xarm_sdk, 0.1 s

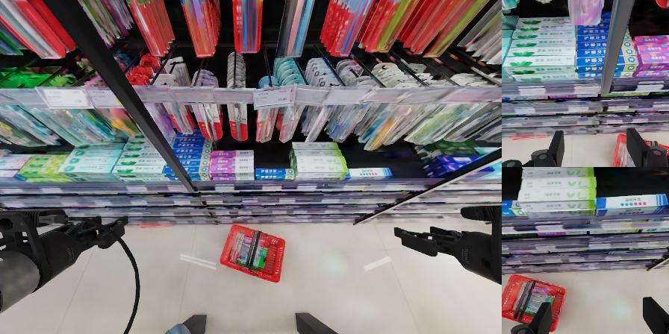R 373 -411 1067, 49 0 -87, 1 -100 1, 87. L 403 356 1080, 65 0 -76, 0 -100 0, 64. Camera 289 4 1507, 54 -1 -84, -1 -100 0
right.set_servo_cartesian([372.5, -410.6, 1066.5, 179.3, -29.3, 1.1])
right.set_gripper_position(848)
left.set_servo_cartesian([402.8, 356.1, 1079.9, 179.9, -40.5, 0.0])
left.set_gripper_position(621)

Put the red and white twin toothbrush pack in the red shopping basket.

left.set_servo_cartesian([436.0, 291.3, 1095.0, 180.0, -55.0, 0.0])
left.set_gripper_position(623)
